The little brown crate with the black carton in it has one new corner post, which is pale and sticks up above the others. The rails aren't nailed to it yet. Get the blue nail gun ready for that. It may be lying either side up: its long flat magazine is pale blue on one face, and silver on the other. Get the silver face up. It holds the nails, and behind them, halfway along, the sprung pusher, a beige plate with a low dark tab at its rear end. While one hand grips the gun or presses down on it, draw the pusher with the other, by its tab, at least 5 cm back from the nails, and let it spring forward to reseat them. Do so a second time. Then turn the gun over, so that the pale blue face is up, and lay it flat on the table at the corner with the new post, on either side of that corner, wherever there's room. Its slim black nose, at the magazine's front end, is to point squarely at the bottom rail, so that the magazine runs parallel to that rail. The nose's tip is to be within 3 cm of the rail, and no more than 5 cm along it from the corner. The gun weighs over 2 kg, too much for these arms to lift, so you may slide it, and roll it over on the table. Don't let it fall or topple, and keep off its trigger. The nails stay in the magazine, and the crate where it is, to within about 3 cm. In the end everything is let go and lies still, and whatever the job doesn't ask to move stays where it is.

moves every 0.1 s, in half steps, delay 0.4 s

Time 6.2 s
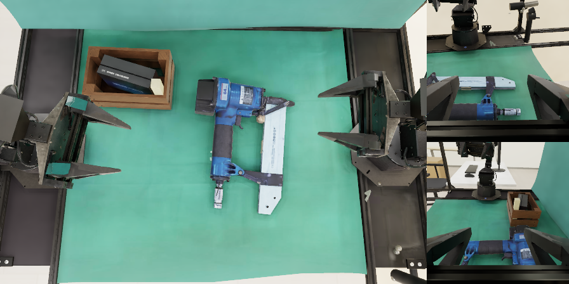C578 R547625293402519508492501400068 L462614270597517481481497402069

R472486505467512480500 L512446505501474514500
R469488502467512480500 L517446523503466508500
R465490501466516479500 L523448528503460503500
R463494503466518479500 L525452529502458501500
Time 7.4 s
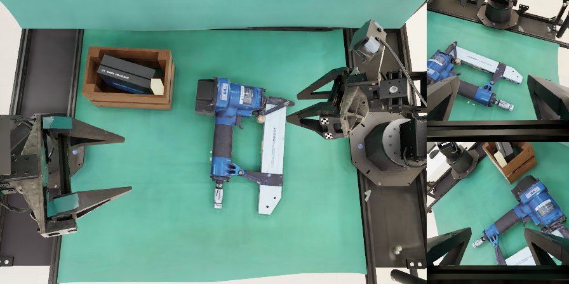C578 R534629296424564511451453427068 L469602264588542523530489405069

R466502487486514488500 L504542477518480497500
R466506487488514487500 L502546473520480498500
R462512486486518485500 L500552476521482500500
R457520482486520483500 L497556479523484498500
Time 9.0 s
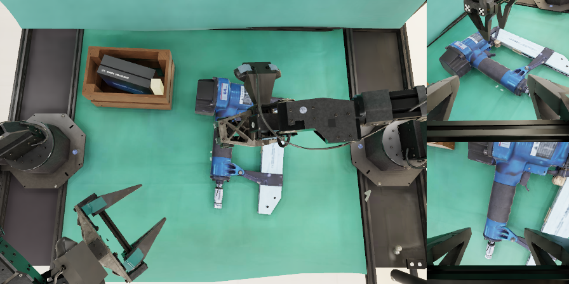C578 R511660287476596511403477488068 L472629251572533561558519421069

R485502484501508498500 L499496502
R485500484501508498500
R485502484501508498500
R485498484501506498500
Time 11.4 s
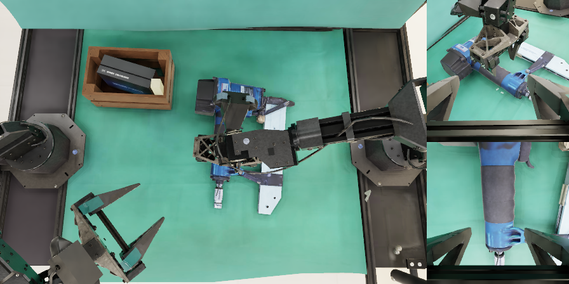C578 R505674281493599514401492508068 L471628251573532561559517421069

R500512503
R496522505
R495550509
R500572513
R505572512501500493500
R508568515499502492500
R508564518499502492500
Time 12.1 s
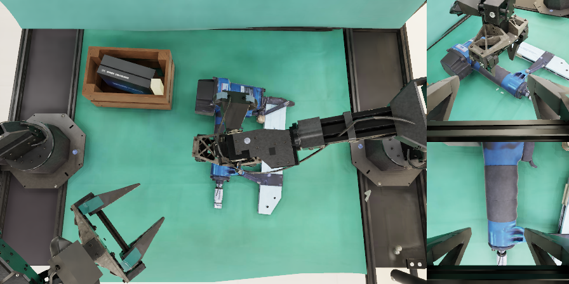C578 R503675281490599513401489507068 L471628251573532561559517421069

R510562516501502493500
R511556515501502493500
R512550513501500493500
R512554513501502493500
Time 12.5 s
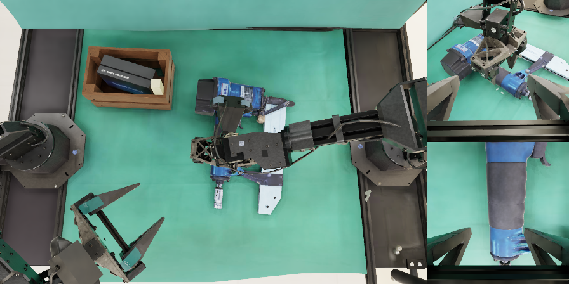C578 R502683282490599513401489507068 L471628251573532561559517421069

R512558513501500493500
R511562515501502493500
R500500500500500500500
R500500500
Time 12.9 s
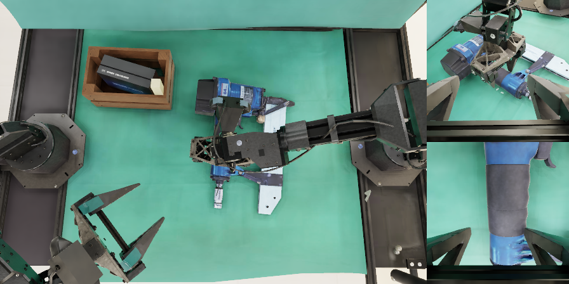C578 R502684282490599513401489507069 L471628251573532561559517421069

R503496500
R502496501
hold
hold
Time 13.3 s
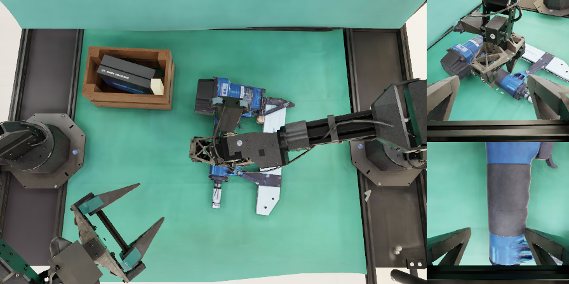C578 R501684282489599513401488507069 L471628251573532561559517421069

hold
hold
hold
hold
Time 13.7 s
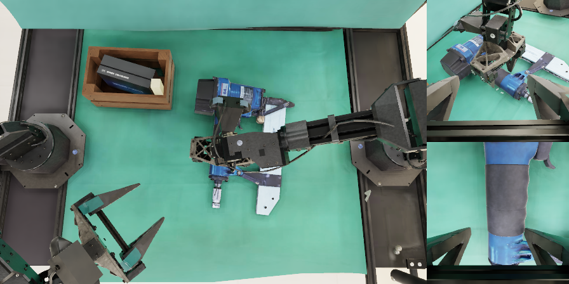C578 R502683282489599513401488507069 L471628251573532561559517421069

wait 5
R506500502500502497500
R512500505501504493500
R513508506501504493500
R510514506501504493500
R506526508
R506538508
R505538510
R507542511
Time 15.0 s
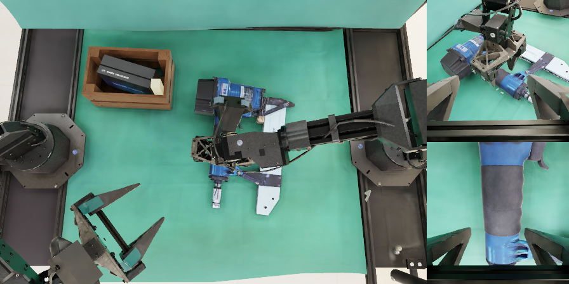C578 R503683282492599513401491509069 L471628251573532561559517421069

R508544512500502494500
R511544512501500493500
R512546513501502493500
R511546512501502493500
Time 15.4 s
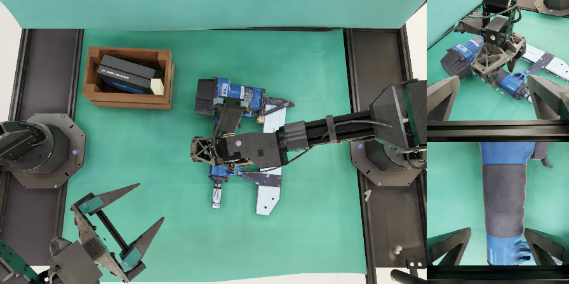C578 R502685282491599513401490509069 L471628251573532561559517421069

R511546515501502493500
R511546515501502493500
R512540513502502494500
R514532512502500494500
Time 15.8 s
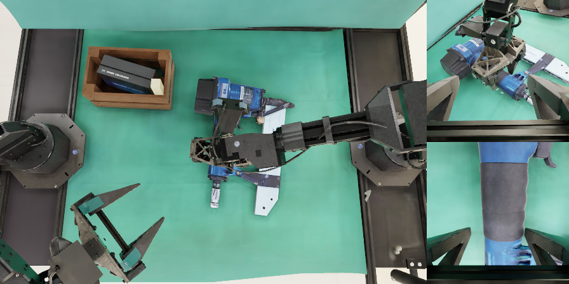C578 R501688282491599513401490509069 L471628251573532561559517421069

R515530510501500493500
R515528510501502493500
R516526509501502493500
R516526509501500493460
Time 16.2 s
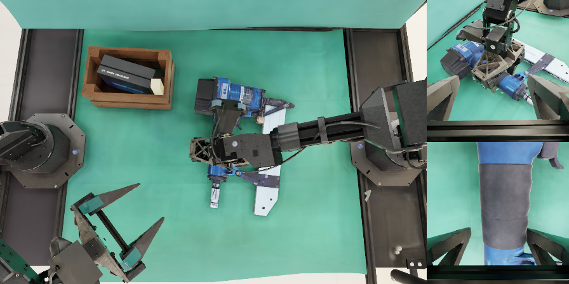C578 R501690283491599513401489509069 L471628251573532561559517421069

R515520507501500493460
R506512505501500496460
R506512505500500497460
R503510505501500498460
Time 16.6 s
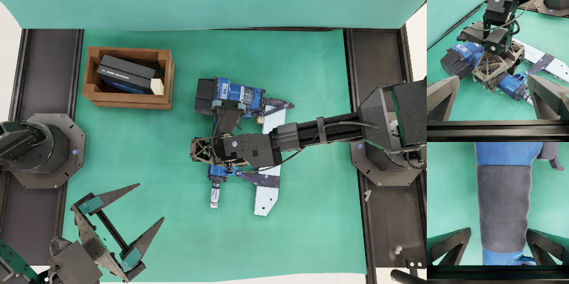C578 R502692283492599513401491509056 L471628251573532561559517421069

R505510507500500497460
R503510505
R505510504
R505510504
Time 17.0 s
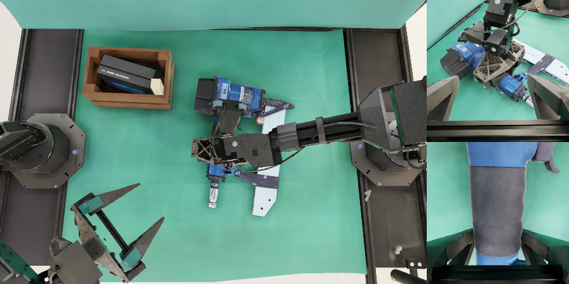C578 R502692283493599513401491509050 L471628251573532561559517421069

R505510504
R505508504
R505510507
R505510504
R505510504
R505510504
R505510504
R505508504
R505508504
R505510504
R503504503498500499490
R503498500496500499490
R502486491487500500490
R499472483480500502490
R494460461475500505490
R490448441474502506490
R484442418477502509490
R476436393480502512490
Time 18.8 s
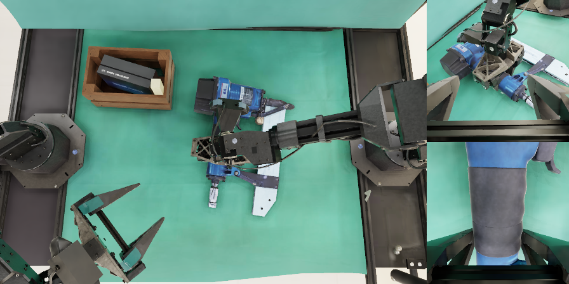C578 R503693283494600506401493510050 L471628251573532561559517421069

R476442398485498511490
R475444384488494511490
R473446377490494512490
R474452389491494511490
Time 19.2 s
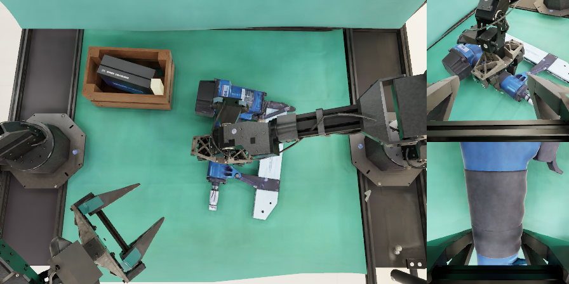C578 R503691279495600498401495514050 L471628251573532561559517421069

R475460384491494511490
R475460381489496509490
R476462393489496509490
R477460386489496509490
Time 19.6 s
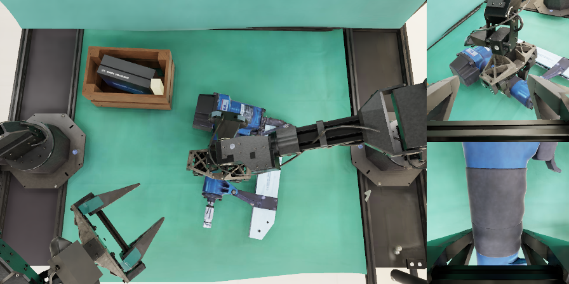C578 R500688266493600494401494515050 L471628251573532561559517421069

R476458377491496511490
R478456387491496511490
R479452380487496512490 L492506501502500501500
R476446374484498513490 L483514499506498502500
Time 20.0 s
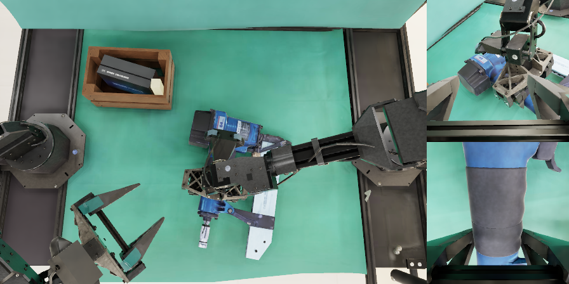C578 R497687254492599492402494517050 L471628251573532561559517421069

R481450397485500511490 L483516499506498502500
R483438409480500514490 L466532500513496506500
R485428419473500516490 L448548503519494508500
R485432432477500515490 L456542502516496509500
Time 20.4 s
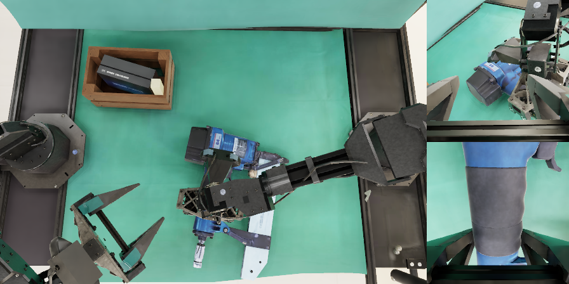C578 R494687244491599490402493518050 L471628251572531561559518421069

R489418448472500518490 L452542504520494507500
R493402462463500521490 L444546507526490506500
R495398469463500521490 L442544506526492506500
R496386489459502523490 L442542506531490503500
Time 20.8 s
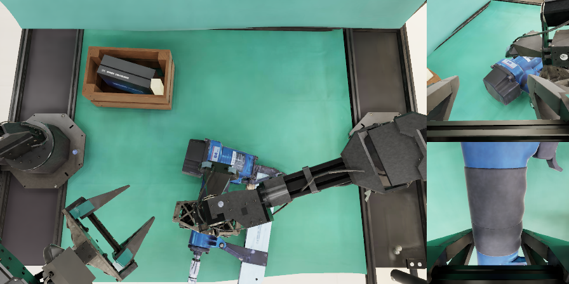C578 R493685236489598482402493521051 L463634251570528566560526425069

R501380498454502524490 L441542507535486499500
R502374513449504525490 L462544502535482493500
R505376522448506524490 L484542497530478489500
R504384529449506522490 L524538494517476486500
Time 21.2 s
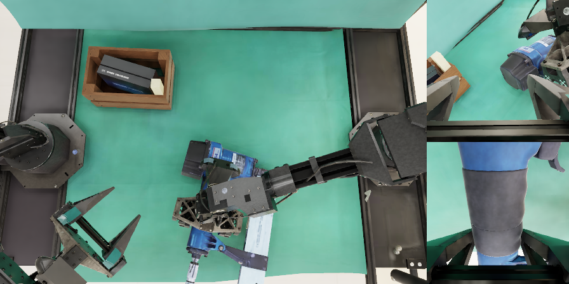C578 R493680236484594468403491522051 L455640251566521572563537431069

R504392535451506521490 L552534494507476482500
R502408525462506517490 L551524499502482486500
R502418528467508514490 L556520506496484486500
R504422532467506514490 L566518506492486488500
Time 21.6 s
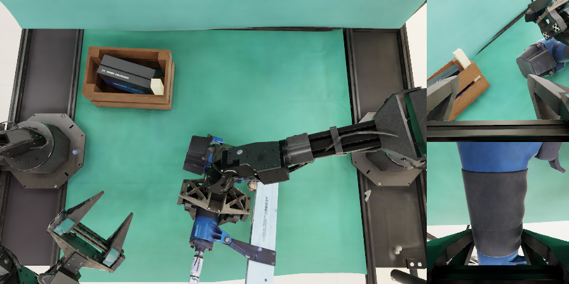C578 R495669241476580446404488525051 L452647249559504581572543445069

R506424536464506514490 L574518508489486488500
R507426541464506514490 L578516517489486488500
R508430543464506514490 L580514521488488487500
R509436545466504513490 L578514522488488487500
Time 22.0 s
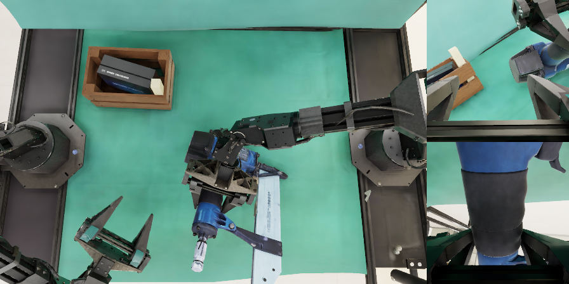C578 R496660248470566431405488529051 L464652248550501586581535453069

R509440547466504513490 L576510528488490487500
R510444550466504513490 L576506534488490487500
R508448552466506513490 L575504535488490487500
R509456557464506511490 L569502543490490487500
